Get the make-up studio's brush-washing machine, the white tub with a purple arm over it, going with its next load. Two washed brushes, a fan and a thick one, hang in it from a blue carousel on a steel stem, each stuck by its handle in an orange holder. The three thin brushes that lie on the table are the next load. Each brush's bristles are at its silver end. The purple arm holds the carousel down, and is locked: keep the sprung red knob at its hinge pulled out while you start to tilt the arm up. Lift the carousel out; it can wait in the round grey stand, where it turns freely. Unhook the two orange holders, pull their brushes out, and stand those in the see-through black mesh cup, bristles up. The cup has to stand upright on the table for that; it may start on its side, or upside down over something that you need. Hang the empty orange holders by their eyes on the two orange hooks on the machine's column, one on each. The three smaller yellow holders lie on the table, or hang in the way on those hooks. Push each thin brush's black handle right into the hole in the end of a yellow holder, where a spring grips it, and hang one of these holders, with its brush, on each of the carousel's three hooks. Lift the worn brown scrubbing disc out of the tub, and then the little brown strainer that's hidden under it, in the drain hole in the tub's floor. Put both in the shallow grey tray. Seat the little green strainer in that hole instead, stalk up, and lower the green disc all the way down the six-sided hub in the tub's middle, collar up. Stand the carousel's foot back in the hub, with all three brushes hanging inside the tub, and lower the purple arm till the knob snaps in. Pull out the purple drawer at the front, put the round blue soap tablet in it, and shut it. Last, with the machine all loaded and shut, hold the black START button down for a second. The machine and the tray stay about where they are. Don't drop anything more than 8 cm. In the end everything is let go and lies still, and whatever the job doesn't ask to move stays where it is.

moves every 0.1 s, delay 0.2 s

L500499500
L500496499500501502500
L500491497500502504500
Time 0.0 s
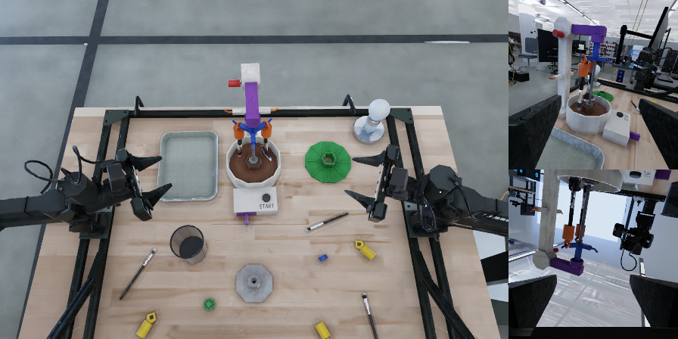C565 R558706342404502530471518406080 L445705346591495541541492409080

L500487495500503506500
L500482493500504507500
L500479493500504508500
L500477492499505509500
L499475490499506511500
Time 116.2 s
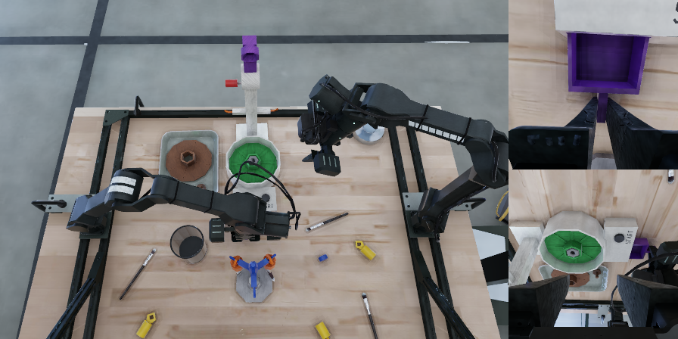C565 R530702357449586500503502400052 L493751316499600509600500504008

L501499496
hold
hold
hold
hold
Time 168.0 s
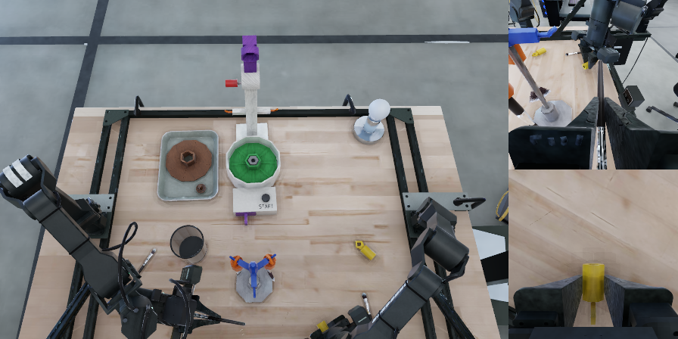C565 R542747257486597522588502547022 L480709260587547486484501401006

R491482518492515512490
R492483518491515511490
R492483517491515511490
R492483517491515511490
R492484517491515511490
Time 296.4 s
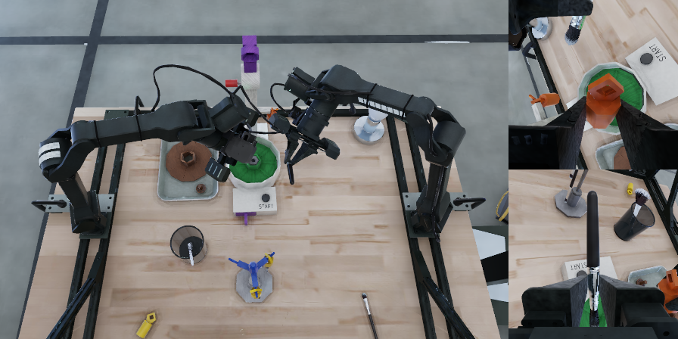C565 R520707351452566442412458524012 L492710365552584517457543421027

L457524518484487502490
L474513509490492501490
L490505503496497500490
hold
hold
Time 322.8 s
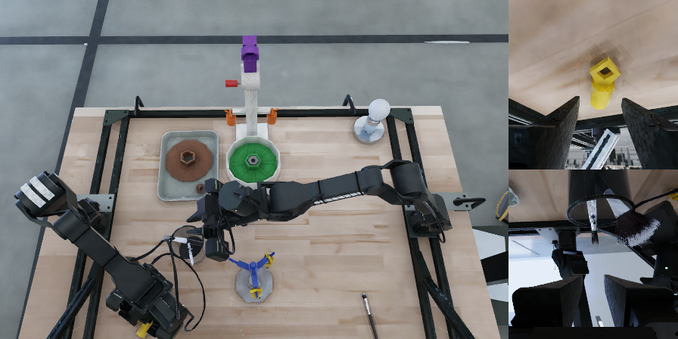C565 R460710311412546490507493401024 L428749255476587457588501452043

L500505500
L500505500
L499505501
L500505501
L500504500
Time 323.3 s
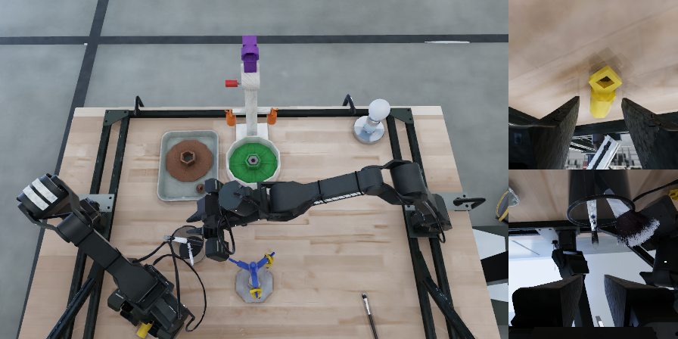C565 R460710311412546490507493401024 L428752255476587457588501452043

L500502500
hold
hold
hold
L500501501500500500460
L500500501500500500460
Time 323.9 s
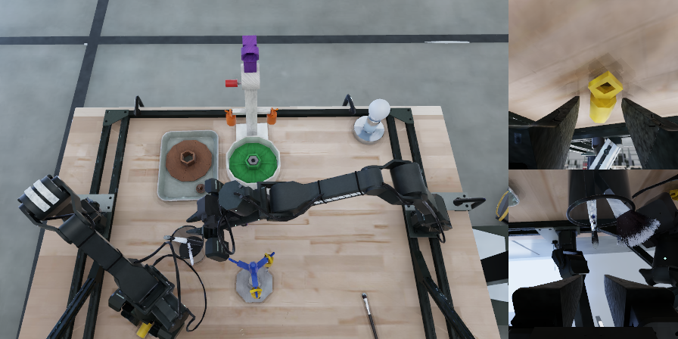C565 R460710311412546490507493401024 L428753255476587457588501452043

L500500500500500500470
L500500500500500500480
L501499500500500500480
L501500500500500500480
L500486499
L500472500
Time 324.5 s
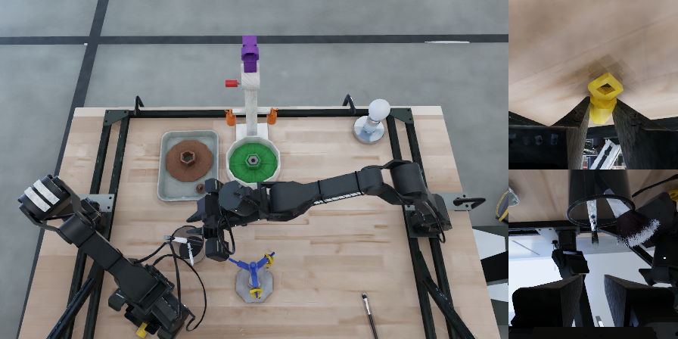C565 R460710311412546490507493401024 L427753255476587457588501452021

L501464500
L500466500
L501479499
L500492499
L501500500
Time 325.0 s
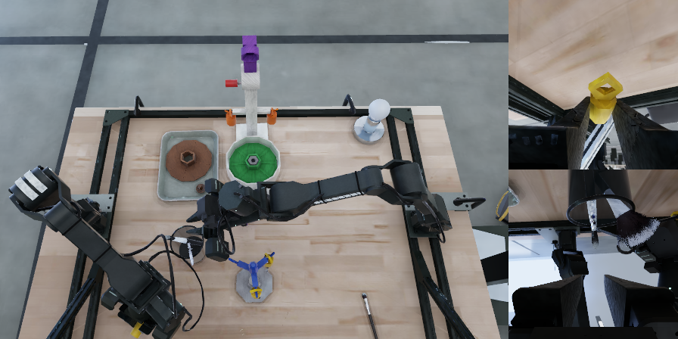C565 R460710311412546490507493401024 L428740255475587457588501452021

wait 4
L503499499500500498490
L510500496500503494490
L521500493501506489490
L533499490503509483490
L543498487504511477490
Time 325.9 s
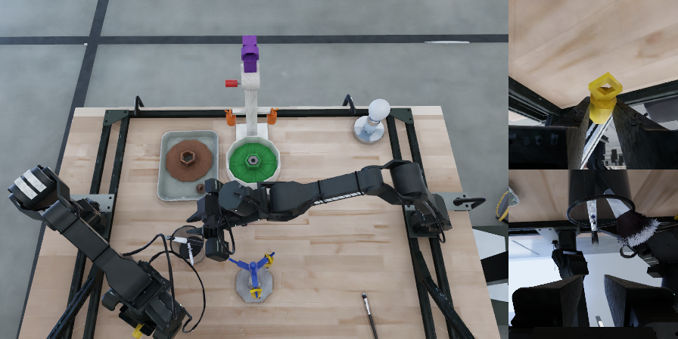C565 R460710311412546490507493401024 L430739254479588458586497450021

L551497485506513473490
L558494482507515470490
L563490481510516468490
L566485482512515467490
L567480482514514466490
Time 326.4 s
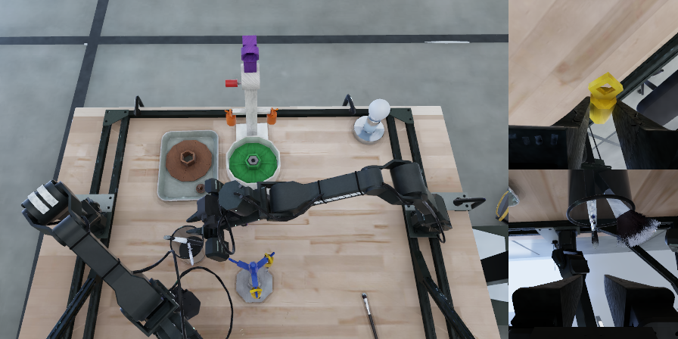C565 R460710311412546490507493401024 L454738247510594468565470431021

L566476483516513467490
L563473484518511468490
L558470486519508469490
L552469488519506471490
L545468491519504475490
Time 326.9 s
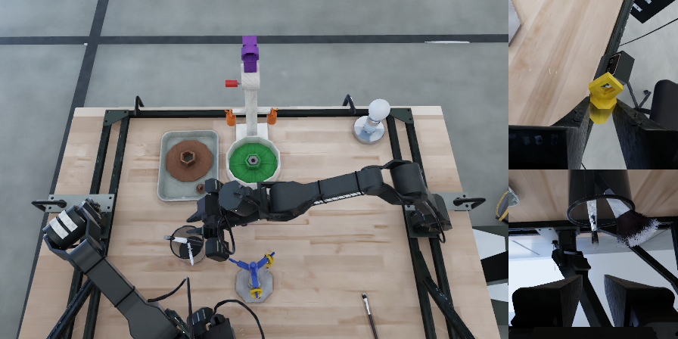C565 R460710311412546490507493401024 L487728239555582486526466410021

L538470494519501478490
L530471496518499481490
L522475497515499484490
L516480499512499488490
L512485500509498492490
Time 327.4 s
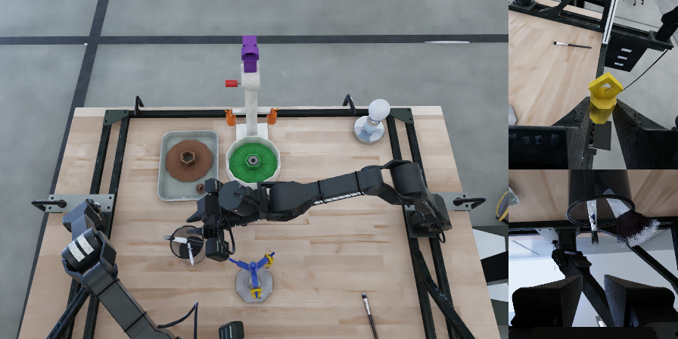C565 R460710311412546490507493401024 L507714235583556505512490401021

L507491500505498496490
L502497500
hold
hold
hold
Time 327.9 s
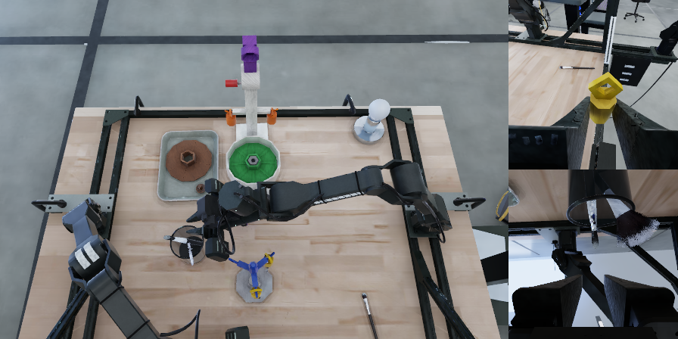C565 R460710311412546490507493401024 L511709235588547512514500401021

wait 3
R501488500
R501474500
R501468501
R501467501
R501481500
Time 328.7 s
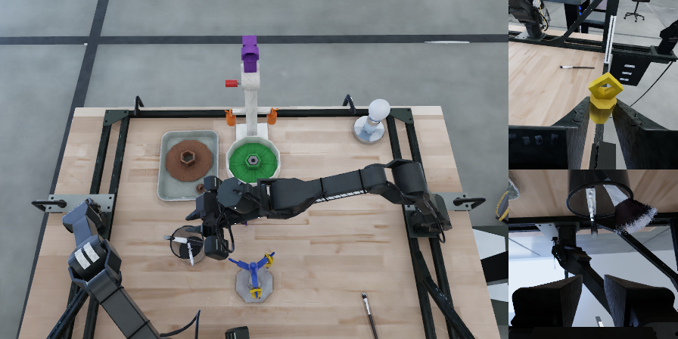C565 R460705311412546490507493401024 L511709235588547512513500401021

R500494500
hold
hold
hold
hold
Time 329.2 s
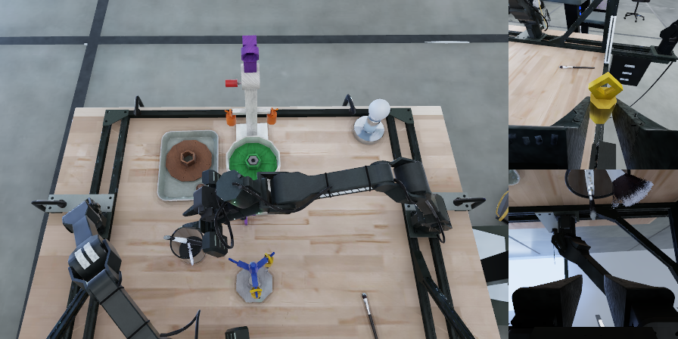C565 R460698311412546490507493401024 L511709235588547512513500401021

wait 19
R505490490502498501500
R520469463507491505500
R541443434513484510500
R560428417517479515500
R570428423518479516500
R566442441515482514500
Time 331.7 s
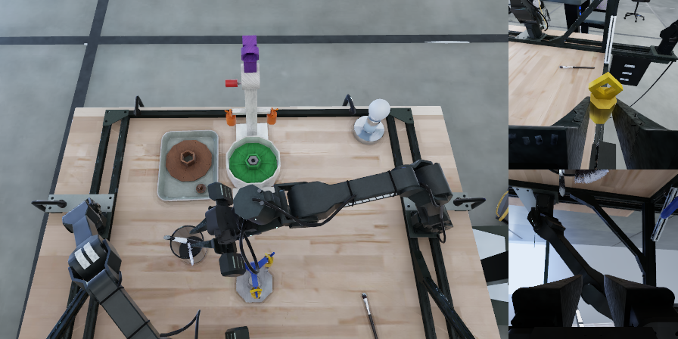C565 R470683293410539481523506403024 L511709235588547512513500401021

R546464465509489510500
R520487487504496504500
R504499499
hold
hold
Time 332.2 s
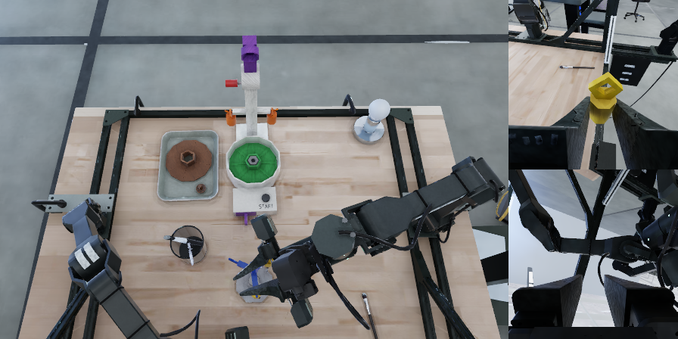C565 R492662272410528467541528413024 L511709235588547512513500401021

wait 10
R505516490503496496500
R522557465513487487500
R552609440526475475500
R591647431537463466500
R566597461524475478500
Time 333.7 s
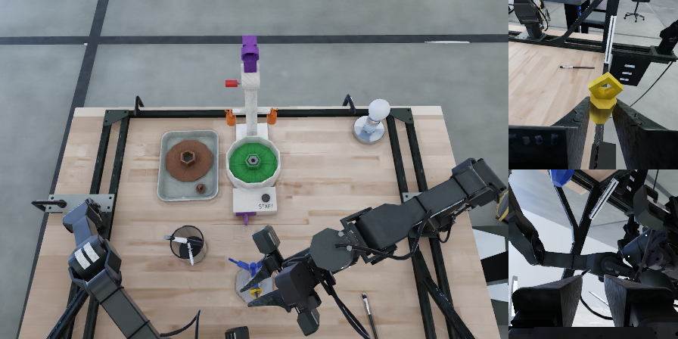C565 R499675264418542461553533422024 L511709235588547512513500401021

R585595476526472477500
R618609490533463472500
R592580495525471479500
R586563515523474480500
R583551525522475482500
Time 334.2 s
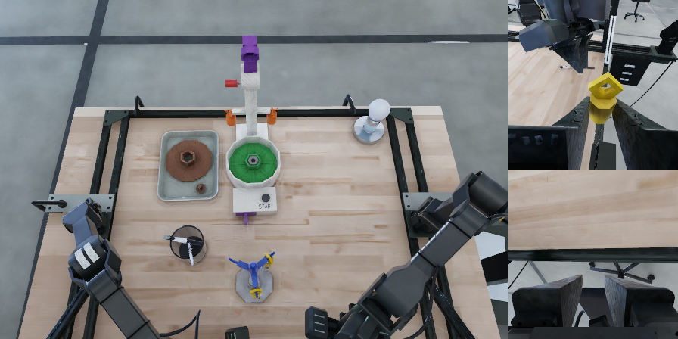C565 R547730248475591466597521485024 L511709235588547512513500401021

R576545525520476484500
R533518514509490492500
R503502501
hold
hold
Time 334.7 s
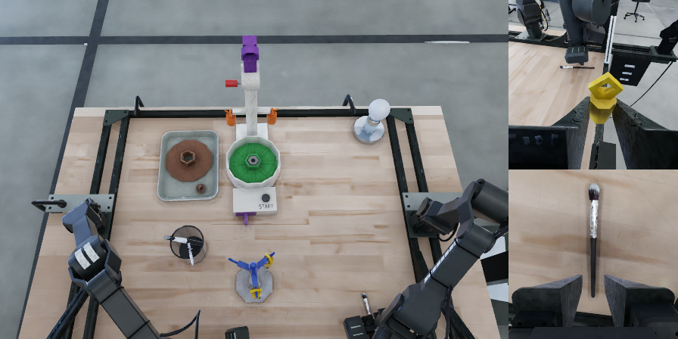C565 R575747256503599487598500518024 L511709235588547512513500401021

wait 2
R500503500
R500504500
R501506500
R500506500
R500506501
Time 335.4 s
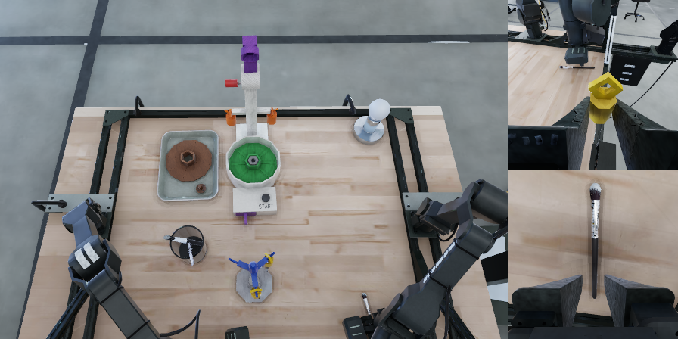C565 R575748256503599487598500518024 L511709235588547512513500401021

R500505500
R501506500
R501506500
R501505500
R500505500
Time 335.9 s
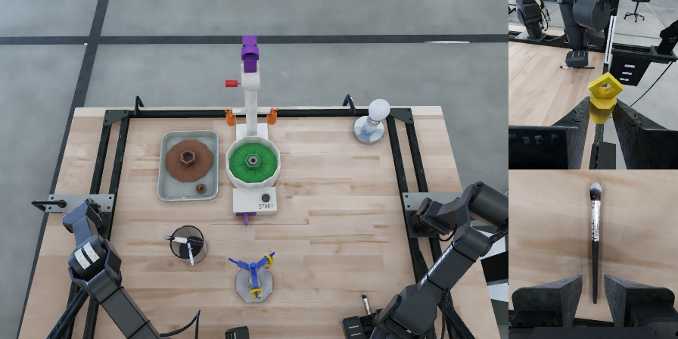C565 R575751255503599487598500517024 L511709235588547512513500401021

R500505500
R501505501
R501505501
R501505501
R500505501
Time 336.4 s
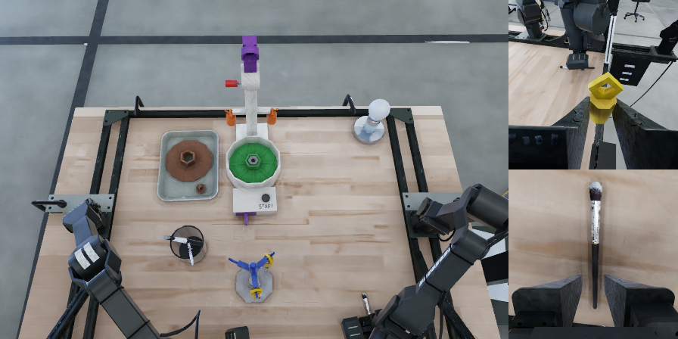C565 R575753255503599487598500517024 L511709235588547512513500401021

R500504501
R500504501
R501504501
R500500500
hold
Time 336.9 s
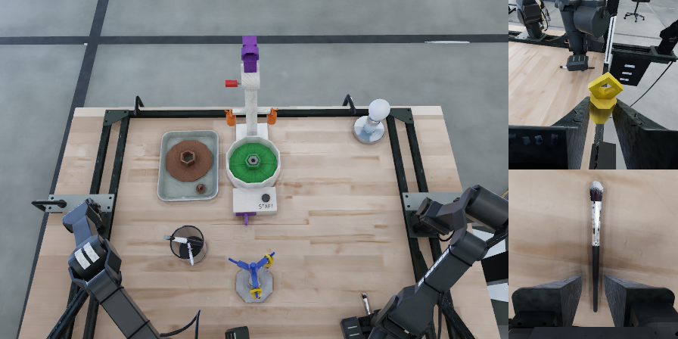C565 R575754255502599486598500517024 L511709235588547512513500401021

hold
hold
hold
R500500501500500500476
R500500501500500500476
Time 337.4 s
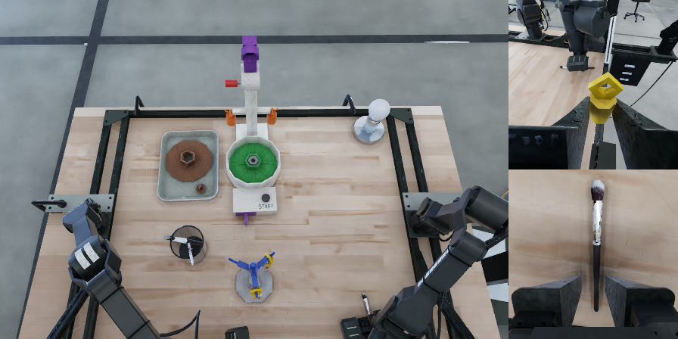C565 R574754255503599486599500517024 L511709235588547512513500401021

R501500500500500500487
R501500500500500500495
R501501500500500500495
R500501500500500500495
R501493501
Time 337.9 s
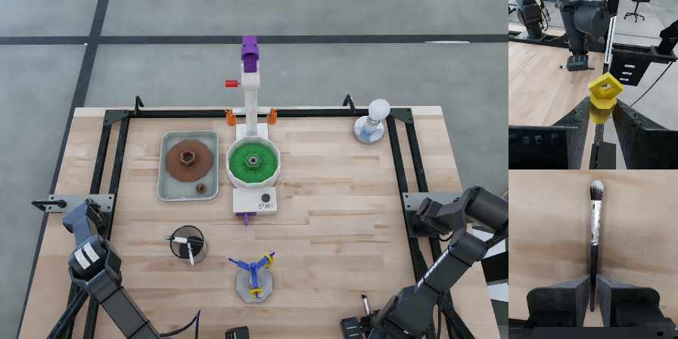C565 R574754255502599486599500517006 L511709235588547512513500401021

R501485501
R500481499
R500480500
R500488500
R500495500
hold
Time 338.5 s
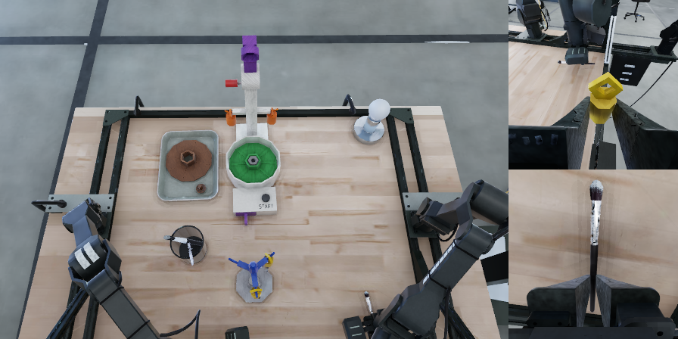C565 R575747255503599487599500517006 L511709235588547512513500401021

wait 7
R495499501499502501495
R482494504496508506495
R466487511492516511495
R450479521488523516495
R439470531486530521495
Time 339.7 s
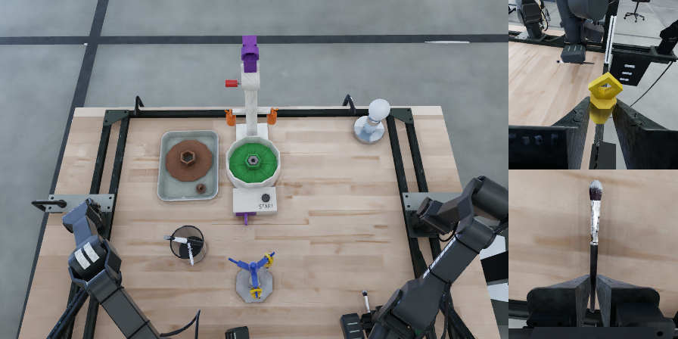C565 R570745256497598483599505510006 L511709235588547512513500401021

R434462543484535525495
R435455557482539527495
R441450570481541529495
R451446578481542530495
R465446583482541530495
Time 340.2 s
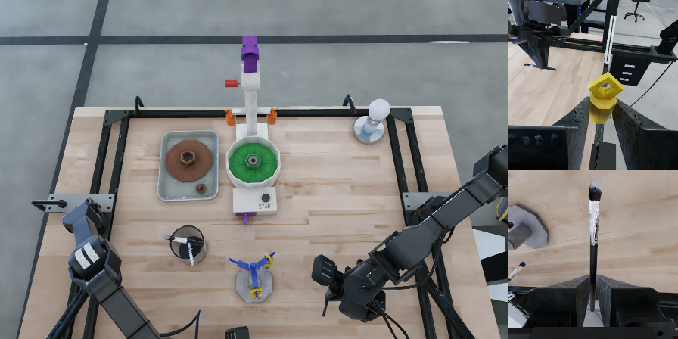C565 R540728277446580475578538451006 L511709235588547512513500401021

R481448582483537529495
R494453576485532527495
R503461565487527523495
R506471548490520518495
R506483528495512511495
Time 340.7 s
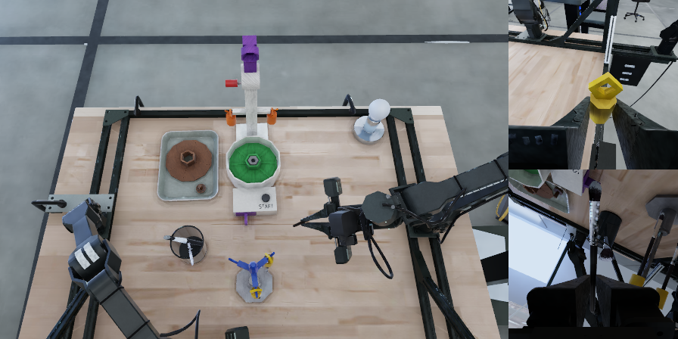C565 R527703315408538507509540409006 L511709235588547512513500401021

R503493511498504505495
R501498502
hold
hold
hold
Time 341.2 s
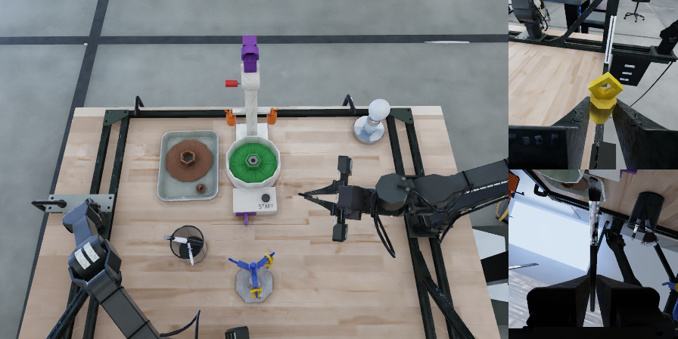C565 R529697325405526519490533406006 L511709235588547512513500401021

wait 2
L513472513493500496490
L533418541479500488490
L536399553476500485490
L518439533487500490490
L502486506497501498490
L498506496
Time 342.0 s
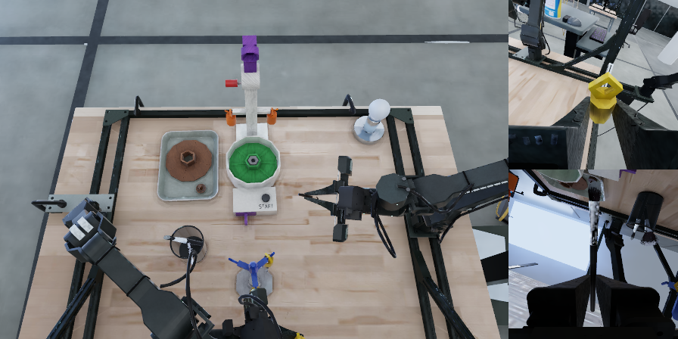C565 R529696325405526519490533406006 L522681250594535503513475404021

hold
hold
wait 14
L502500504501500500490
L507499513503502499490
L513498527505503498490
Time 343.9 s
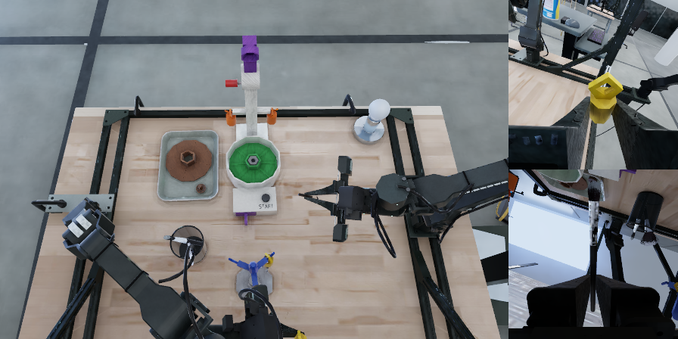C565 R529696325405526519490533406006 L522681249594535502511475404021

L517498541507505497490
L518497552509506497490
L516497562512506495490
L511496568514507494490
L504496570516507492490
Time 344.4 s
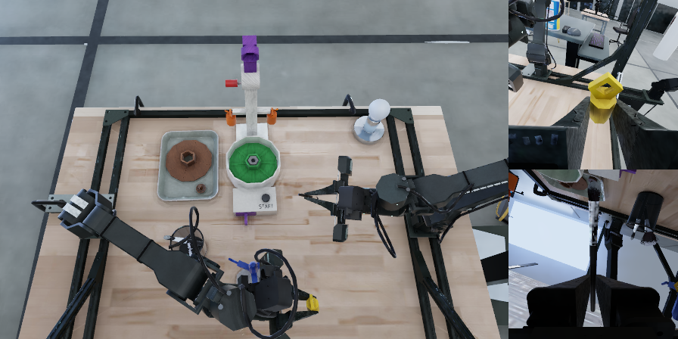C565 R529696325405526519490533406006 L528680268595532498503485401021

L498497570517507491490
L491498567518506490490
L485497562518505490490
L482497553517504491490
L482499542514503492490
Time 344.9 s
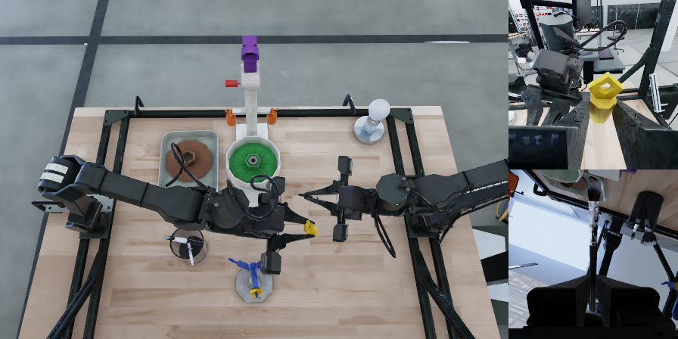C565 R529696325405526519490533406006 L528678304598519495492513401021

L485499530511502494490
L490500517507502496490
L496499506503501498490
hold
hold
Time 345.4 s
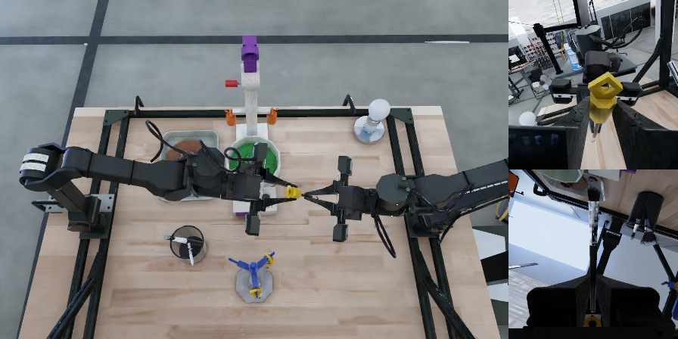C565 R529696325405526519490533406006 L521677320599510493490533406021

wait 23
R499498499
R498498499
R498495499
R498496499
R498496499
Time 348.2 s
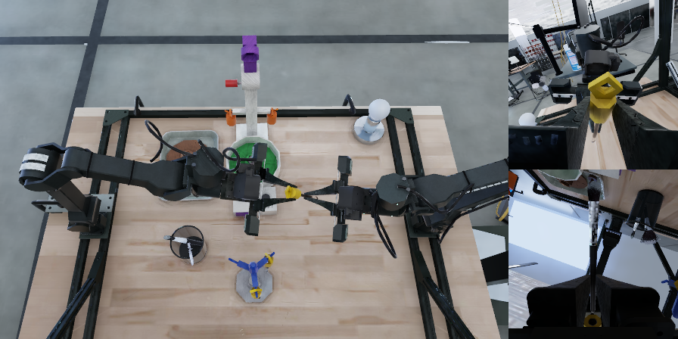C565 R528695325405526519490533406006 L521677320599510493490533406021

R498496499
R498496499
R498496499
R498496498
R498495499
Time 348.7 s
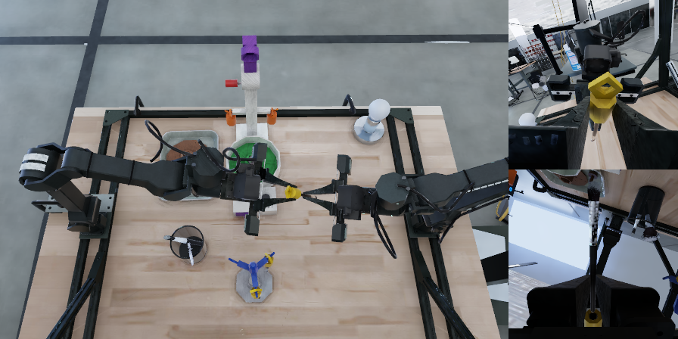C565 R527693324405526519491533406006 L521677320599510493490533406021

R498496499
R498496499
R498496499
R498498499
R498497499
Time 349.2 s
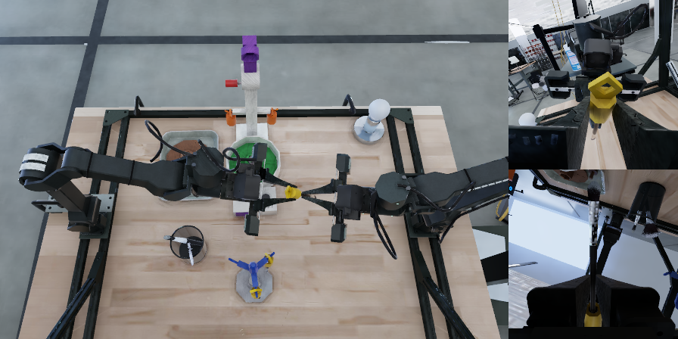C565 R526691324405526519491533406006 L521677320599510493490533406021

R498497499
R498496499
R497496499
R497495498
R498495498
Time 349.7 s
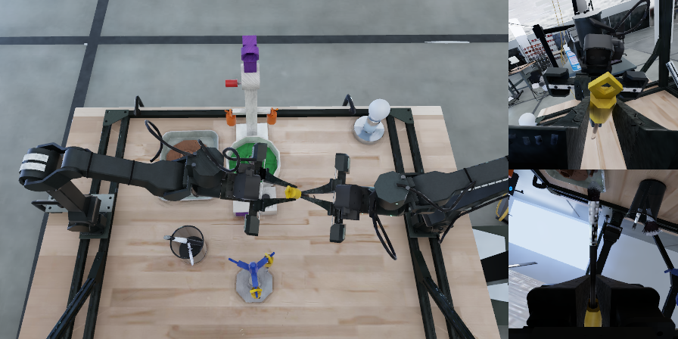C565 R525689323405526519491534406006 L521677320599510493490533406021

R498495498
R498495499
R497495499
R497495498
R497494498
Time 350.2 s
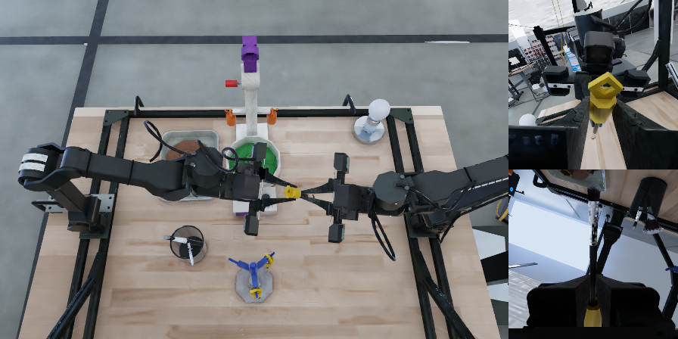C565 R524688323406526519490534406006 L521676320599509492490533406021

R497495499
R498495499
R498496499
R498495499
R500500500
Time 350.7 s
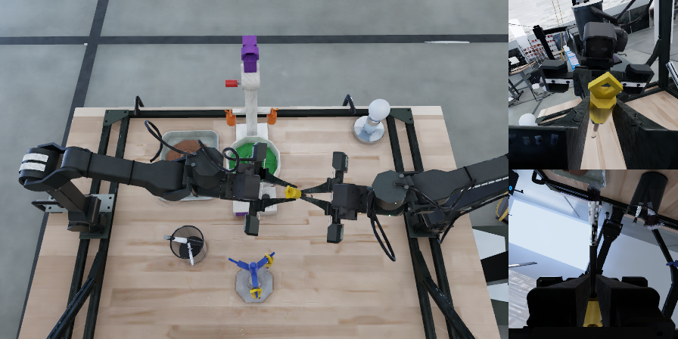C565 R523685322405526519491534406006 L521677320599509492490533406021

R500500500
L500502501
hold
hold
hold
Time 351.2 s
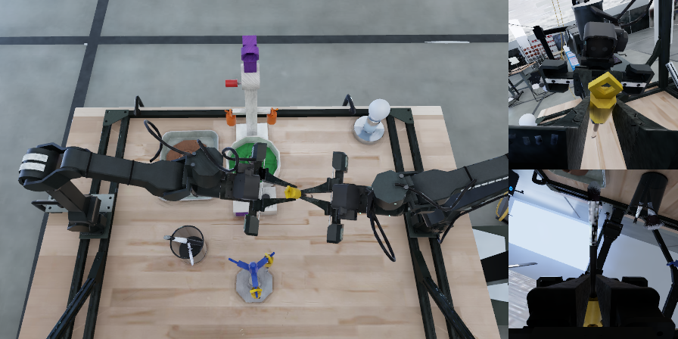C565 R523685322406527519491534406006 L521677320599509492490533406021

R499497499
R498496499
R498495499
R497495499
R500500500 L501502500
R500500500 L501503500
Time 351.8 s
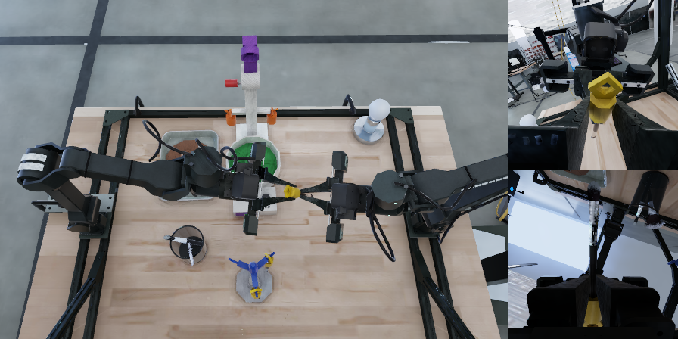C565 R523684322406527520490534406006 L521676320599509492490533406021

R500500500 L501503500
R500498500 L501502500
L501502500
L501502500
R500499499500500500519 L501502500
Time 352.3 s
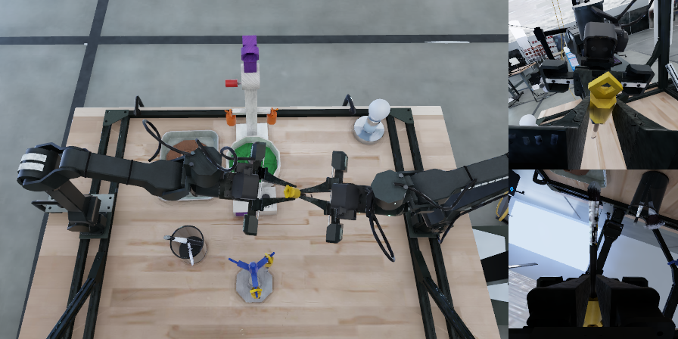C565 R523684322406527520490534406006 L521676320599509492490533406021

R500499499500500500519 L501502500
R500499500500500500514 L501503500
hold
hold
hold
hold
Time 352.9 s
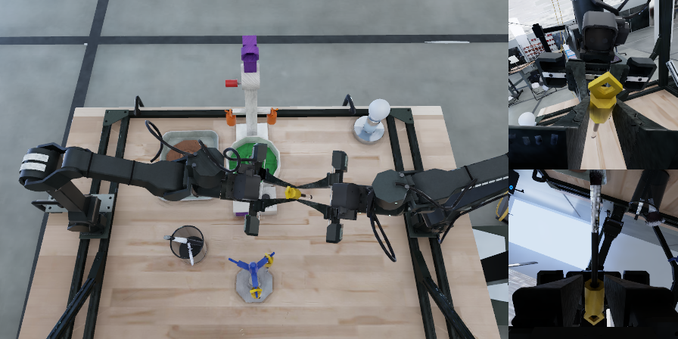C565 R523683322405526519490534406023 L521678320599510493490533406021

R510499499
R517497498
R518496497
R510498499
R510490498
R514480498
R511484498
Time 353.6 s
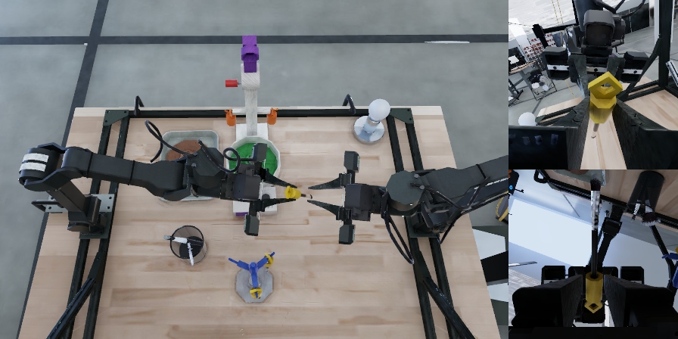C565 R529682321405526519491534406023 L521678320599510493490533406021

R504495500
hold
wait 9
L499501498500500501490
L494503494499501504490
L489507488498502509490
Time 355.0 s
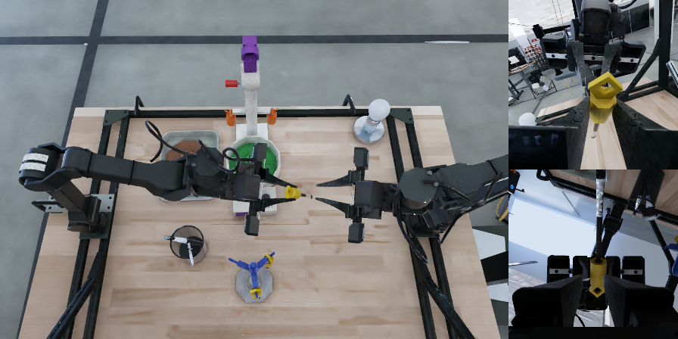C565 R532677320405526519491534406023 L521677320599510493490533406021

L482512484496503513490
L476514480496504516490
L469515479496504518490
L464516478496504519490
L460515480496504519490
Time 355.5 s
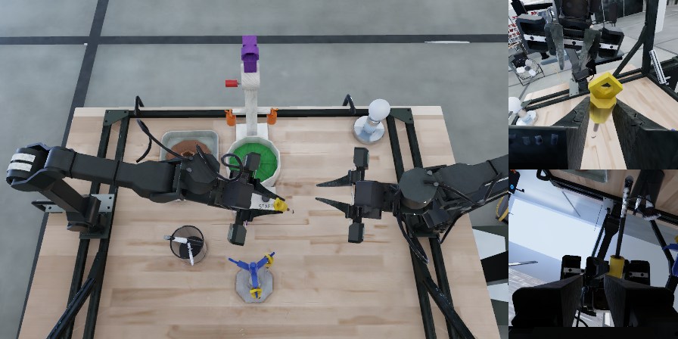C565 R532677320405526519491534406023 L513681313595528488480525405021

L459515483497503519490
L460513486498502517490
L464511489498502514490
L471509493499501511490
L482505497500501507490
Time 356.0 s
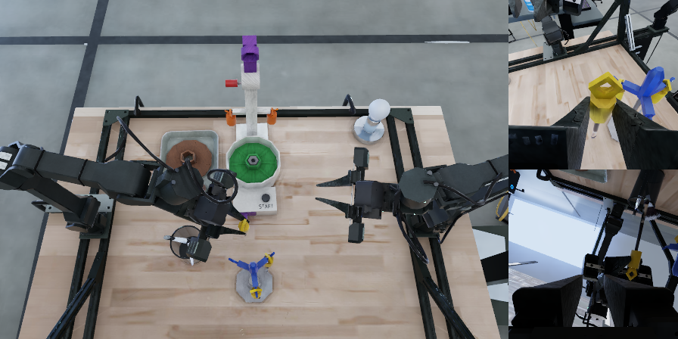C565 R532677320405526519491534406023 L493688304581555480469512406021

L492502498
L498501500
hold
hold
hold
